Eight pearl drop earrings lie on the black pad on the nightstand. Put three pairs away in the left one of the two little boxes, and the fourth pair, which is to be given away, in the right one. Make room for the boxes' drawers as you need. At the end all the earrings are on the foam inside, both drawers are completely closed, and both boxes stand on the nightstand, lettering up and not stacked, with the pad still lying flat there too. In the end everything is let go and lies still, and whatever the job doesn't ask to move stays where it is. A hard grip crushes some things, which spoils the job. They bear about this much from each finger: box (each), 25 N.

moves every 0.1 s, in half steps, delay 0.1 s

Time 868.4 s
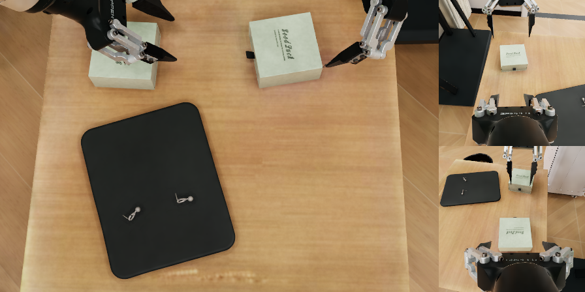C574 R521661325443582491485500599101e582586243 L482661323558581505508500400050e393584242

L549502491499496498488
Re496486500 L529502494500496500488
Re496484500 L525504494500496500488
R504500502 L523504495499498498488
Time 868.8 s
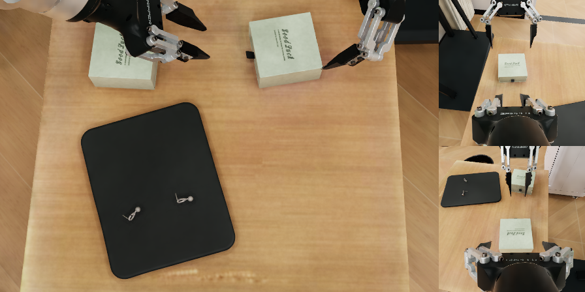C574 R521662324444582491485501599101e581586244 L490661322558581508513501401032e395585243

R499496503 L523506495499498498492
R498496501 L518504499
L517504497
L517504497500498500500e509486504
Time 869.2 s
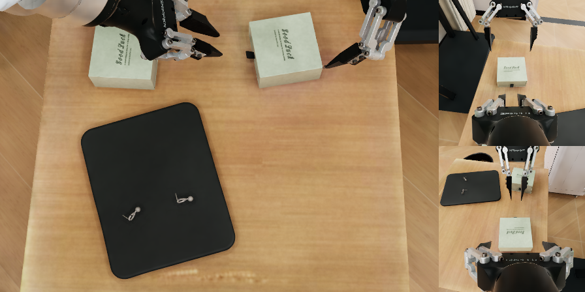C574 R520662325444582491485501599101e581585244 L494662321558581508514500401025e396585244

L517504497e509482504
L511504498
L504502500
Re496490500
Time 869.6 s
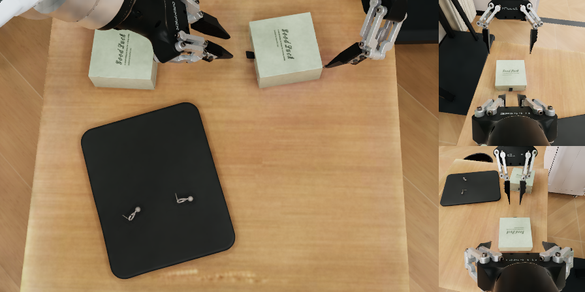C574 R521662325444582491485501599101e581584244 L497663321558581508514500401025e397583245

Re496490500
R503502501
hold
hold
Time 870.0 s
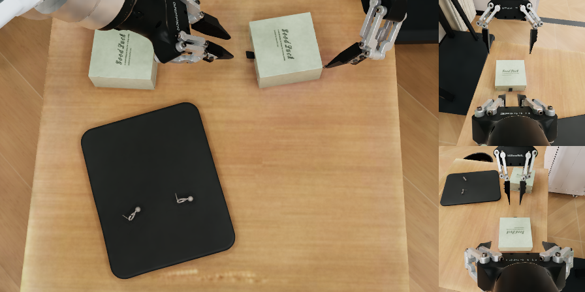C574 R520662325444582491485500599101e581583244 L497663321558581508514500401025e398583245

hold
hold
hold
hold
